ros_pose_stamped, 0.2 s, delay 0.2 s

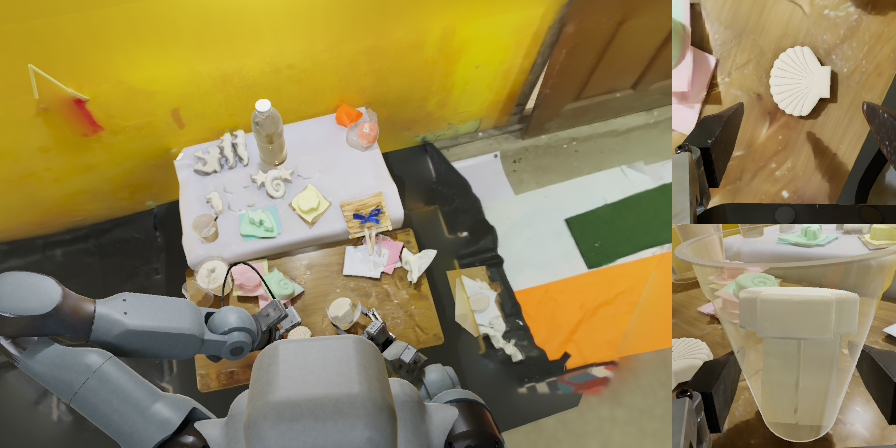R 308 -50 52, 69 68 -26, 70 -71 -1, 69. L 256 85 82, 16 -30 -94, -87 -50 1, 77. Camera -6 -13 1285, 42 -3 -91, -7 -100 0
right_pose: {position: {x: 0.3083, y: -0.0502, z: 0.0522}, orientation: {x: -0.735, y: -0.299, z: -0.562, w: 0.233}}
right_gripper: {position: 0.0694}
left_pose: {position: {x: 0.2563, y: 0.0849, z: 0.0824}, orientation: {x: 0.854, y: -0.491, z: 0.147, w: 0.091}}
left_gripper: {position: 0.0767}

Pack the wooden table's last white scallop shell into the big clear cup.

right_pose: {position: {x: 0.3082, y: -0.0500, z: 0.0524}, orientation: {x: -0.735, y: -0.299, z: -0.562, w: 0.233}}
right_gripper: {position: 0.0284}
left_pose: {position: {x: 0.2585, y: 0.0823, z: 0.0712}, orientation: {x: 0.851, y: -0.495, z: 0.151, w: 0.087}}
left_gripper: {position: 0.0778}
